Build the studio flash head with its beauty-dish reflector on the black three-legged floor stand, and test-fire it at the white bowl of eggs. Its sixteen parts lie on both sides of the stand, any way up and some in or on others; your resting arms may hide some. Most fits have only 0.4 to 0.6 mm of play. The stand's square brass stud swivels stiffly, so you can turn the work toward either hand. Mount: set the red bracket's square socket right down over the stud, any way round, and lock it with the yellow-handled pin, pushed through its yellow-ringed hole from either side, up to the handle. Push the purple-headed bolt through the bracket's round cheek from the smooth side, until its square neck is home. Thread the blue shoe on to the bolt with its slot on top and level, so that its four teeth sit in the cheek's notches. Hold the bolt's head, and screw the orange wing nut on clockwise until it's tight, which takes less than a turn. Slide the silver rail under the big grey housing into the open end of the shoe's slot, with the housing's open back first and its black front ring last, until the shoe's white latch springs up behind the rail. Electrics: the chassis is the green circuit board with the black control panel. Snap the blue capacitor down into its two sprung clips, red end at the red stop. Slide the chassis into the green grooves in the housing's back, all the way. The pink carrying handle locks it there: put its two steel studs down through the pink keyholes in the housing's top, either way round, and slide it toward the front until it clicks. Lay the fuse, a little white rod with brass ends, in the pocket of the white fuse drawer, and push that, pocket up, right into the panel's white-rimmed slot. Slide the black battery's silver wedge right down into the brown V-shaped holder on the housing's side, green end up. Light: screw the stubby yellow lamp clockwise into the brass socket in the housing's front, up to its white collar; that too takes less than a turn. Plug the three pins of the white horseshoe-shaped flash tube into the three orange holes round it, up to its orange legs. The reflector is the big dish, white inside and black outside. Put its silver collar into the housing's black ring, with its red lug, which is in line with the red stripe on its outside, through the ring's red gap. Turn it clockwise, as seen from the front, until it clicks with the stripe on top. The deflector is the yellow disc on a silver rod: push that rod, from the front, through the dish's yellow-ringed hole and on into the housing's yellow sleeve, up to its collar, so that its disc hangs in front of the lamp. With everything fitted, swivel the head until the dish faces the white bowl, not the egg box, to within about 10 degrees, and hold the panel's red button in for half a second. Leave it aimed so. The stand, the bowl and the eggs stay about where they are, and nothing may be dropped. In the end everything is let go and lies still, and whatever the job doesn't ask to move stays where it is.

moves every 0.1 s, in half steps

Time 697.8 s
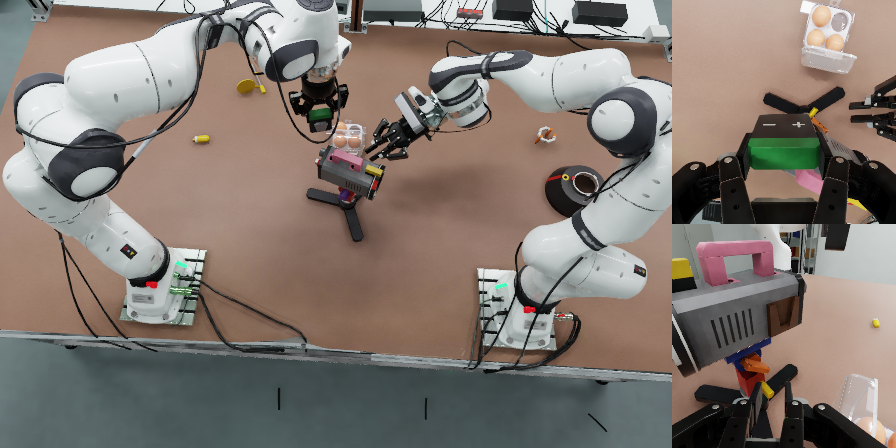C569 R525782409419545461457501590026e640672369 L493741411501600498599500515059e394655345

L568500491504544504490
L568504491504548504490
L568510491504554502490
L566514491504556502490
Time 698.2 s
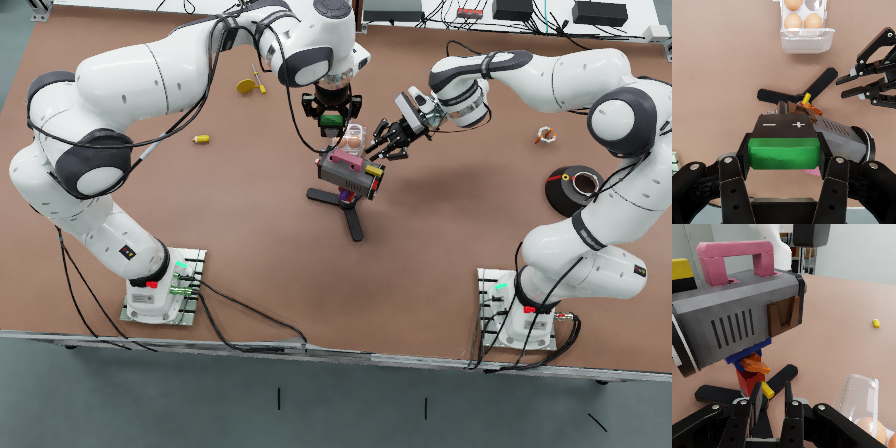C569 R525782409419545461457501590026e640672369 L500740406501600498600499493059e397657347

L556522496504552502490
L546526504504548504490
L536530511504544502490
L533532515506542502490
